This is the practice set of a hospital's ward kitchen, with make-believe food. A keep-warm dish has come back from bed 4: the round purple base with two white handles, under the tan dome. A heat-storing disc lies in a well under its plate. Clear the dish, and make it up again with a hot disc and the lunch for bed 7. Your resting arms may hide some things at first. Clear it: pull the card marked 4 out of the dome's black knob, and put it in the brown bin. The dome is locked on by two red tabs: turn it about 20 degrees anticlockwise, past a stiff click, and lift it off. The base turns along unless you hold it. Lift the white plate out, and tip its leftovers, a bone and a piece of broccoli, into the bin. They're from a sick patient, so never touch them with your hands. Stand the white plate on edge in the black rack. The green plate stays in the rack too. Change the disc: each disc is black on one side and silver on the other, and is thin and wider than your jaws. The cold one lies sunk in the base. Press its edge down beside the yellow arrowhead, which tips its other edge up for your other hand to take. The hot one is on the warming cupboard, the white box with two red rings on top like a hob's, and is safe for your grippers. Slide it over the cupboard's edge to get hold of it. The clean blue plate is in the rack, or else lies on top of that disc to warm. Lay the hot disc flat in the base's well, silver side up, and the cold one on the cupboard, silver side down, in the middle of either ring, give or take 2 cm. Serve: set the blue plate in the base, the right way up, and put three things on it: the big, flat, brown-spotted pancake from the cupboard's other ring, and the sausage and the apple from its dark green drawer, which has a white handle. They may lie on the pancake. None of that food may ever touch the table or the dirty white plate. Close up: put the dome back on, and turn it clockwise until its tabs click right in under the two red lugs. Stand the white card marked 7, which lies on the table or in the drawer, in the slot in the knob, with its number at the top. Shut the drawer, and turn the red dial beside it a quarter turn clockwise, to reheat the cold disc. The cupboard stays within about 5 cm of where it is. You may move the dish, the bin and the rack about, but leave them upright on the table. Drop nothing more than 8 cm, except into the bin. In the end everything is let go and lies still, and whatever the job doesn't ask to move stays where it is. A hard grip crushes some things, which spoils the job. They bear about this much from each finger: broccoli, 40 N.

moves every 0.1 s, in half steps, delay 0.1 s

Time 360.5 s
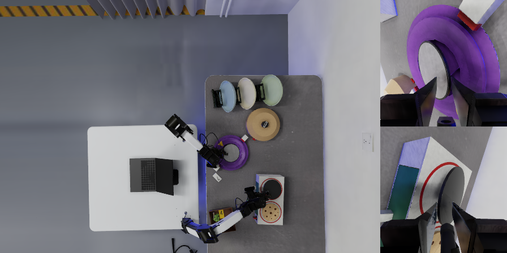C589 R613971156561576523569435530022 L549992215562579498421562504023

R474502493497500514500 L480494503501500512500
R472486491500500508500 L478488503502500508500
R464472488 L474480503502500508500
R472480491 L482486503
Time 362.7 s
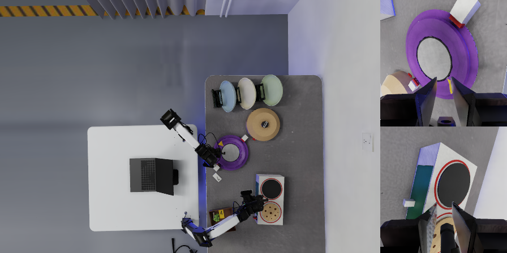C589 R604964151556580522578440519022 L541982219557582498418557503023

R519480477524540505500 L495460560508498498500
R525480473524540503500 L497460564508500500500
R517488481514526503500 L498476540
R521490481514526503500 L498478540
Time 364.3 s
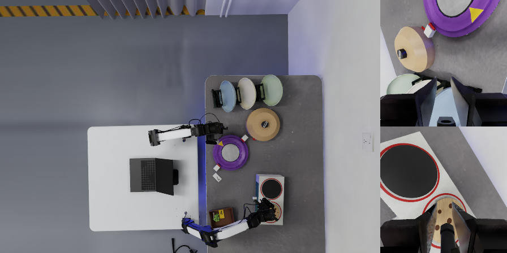C589 R620961137560579513569457441022 L543961256559581508419559501023

R537496478518532503500 L508478552
R527498481514524503500 L508482538
R525500477514526503500 L508484538504506500500
R533498477518530503500 L510478552
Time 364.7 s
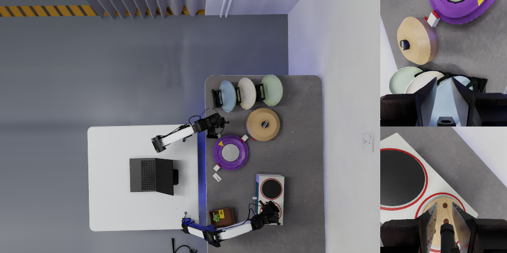C589 R625962133560580510558466426022 L545957266559580509419559501023

R527500483512524501500 L508484540
R525504479514526503500 L508484538502504498500
R533502477518532503500 L510480552502502498500
R525500483512524501500 L508486540
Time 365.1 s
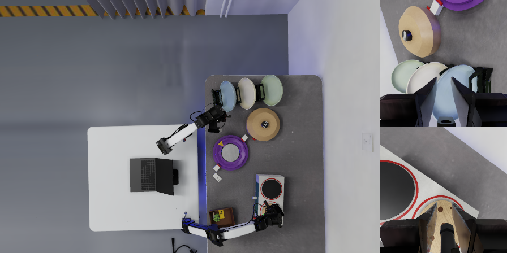C589 R630963131559580508547475415022 L547954275559580510420560502023

R523506481512526503500 L510488540504502500500
R527506481516532503500 L516482555
R521506483512524503500 L512486543
R517506481512524503500 L510492536502502498500
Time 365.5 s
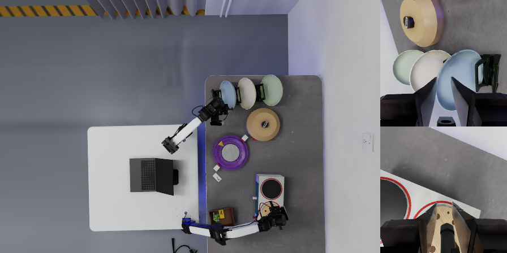C589 R634965129558581507532485407022 L549951285559580512420559502023

R519504483512524501500 L512490539
R519506485512524501500 L514490543504500498500
R513504489506516500500 L509496524
R510502490506514500500 L509496520
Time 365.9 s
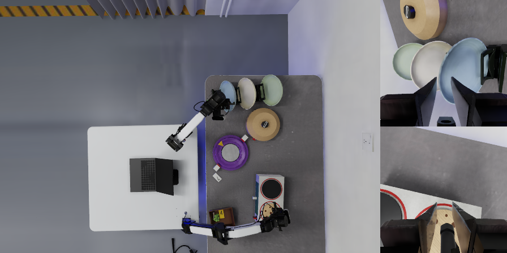C589 R637967126557582505518493402022 L552950292560579514420560502023

R510500490506514500500 L511498523502500498500
R508504490504514500500 L509498522
R506504490502512500500 L507498518
R508500492502510498500 L507498516
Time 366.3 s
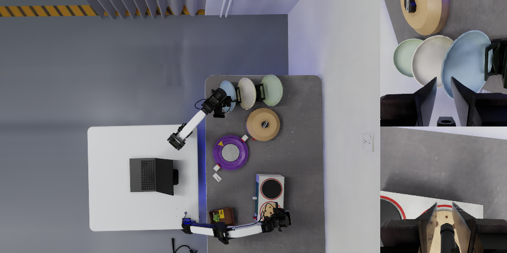C589 R638968126556582505511498401022 L553949296560578515421561502023

R508500490502510498500 L507498514
R508500490502510498500 L507498514502500498500
R509500488502510498500 L507500514
R508500490500506498500 L503500512
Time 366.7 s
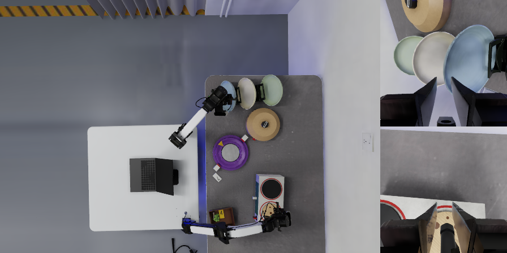C589 R638968126556583505507501400022 L554949298561578515421561502023

R506498492 L502500506
R506496492
R506496494
R504496494
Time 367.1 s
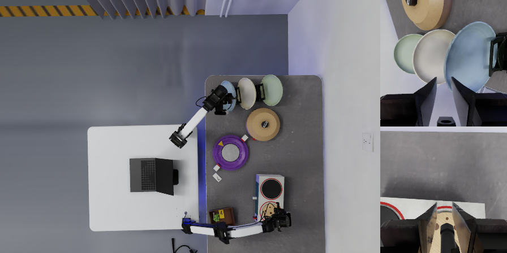C589 R638968125556582504506502400022 L555949300561578516421561502023

R502498494
R504498494
R502498496
hold
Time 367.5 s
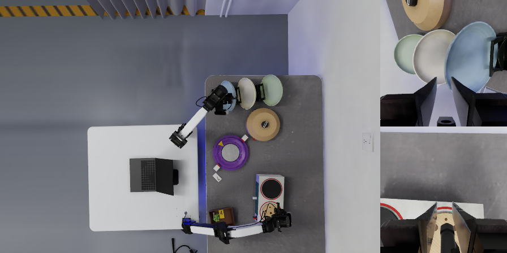C589 R639968125557582504505501400022 L555949299561578515421561503023

hold
hold
R504518500 L502506498504500500500
R506536500 L504510496508500500500
R504536498500498500500 L506512498510498500500
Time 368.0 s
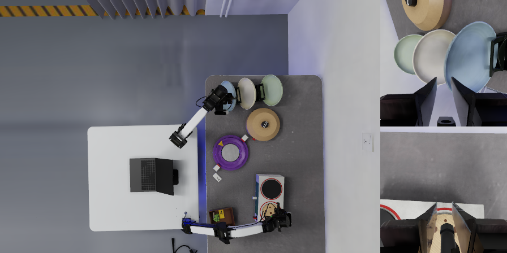C589 R639971125557582503505501400022 L555950299561578516421561504023

R504524498 L506512500510498500500
R504514500 L506512500510498500500
R502512504 L506512498510496500500
R502506504 L506512500508496498500
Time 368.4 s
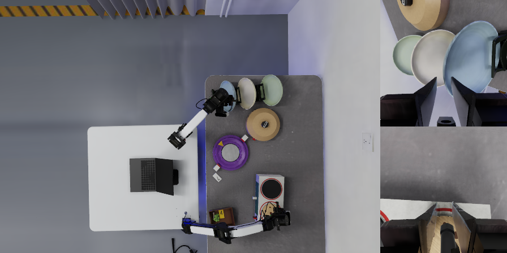C589 R640977124557582503505500400022 L557953298561577520421561508023

L506510504508496498500
L508510504506498500500
L510510504506498500500
R488500503 L508512504506496500500
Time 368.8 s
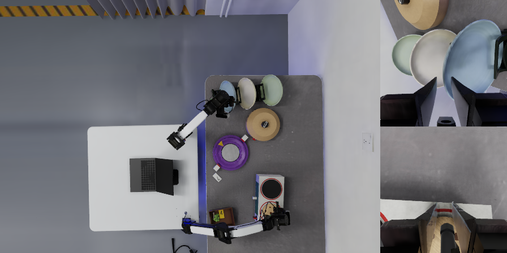C589 R640977124557582503505500400022 L558954298561575523421561510023

R478502503 L508512504506496500500
R470502501 L506510504
R470502503 L506508506
R470504505 L506508506
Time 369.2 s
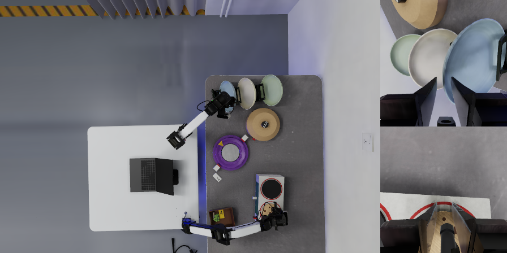C589 R636977124558581503505500400022 L559957298561575525421561511023

R468504505 L508508506
R466506503 L506508506
R466508501 L506510506
R466510501 L504506504
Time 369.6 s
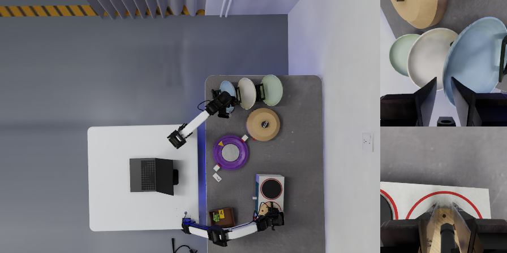C589 R631976124559581504506501400022 L561958299561575525421561511023

R464510500500500506500 L502502504
R462512500500500506500 L500500502500498500477
R460514502498500508500 L500500502500498500477
R462514502498500508500 L500500502500498500491
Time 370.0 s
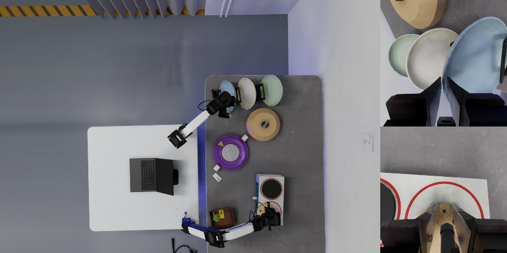C589 R626976124559581504506501400022 L561959299561575525421561511004

R460514502500500506500
R472514501500500506500
R482512501500500506500
R488514499500500506500
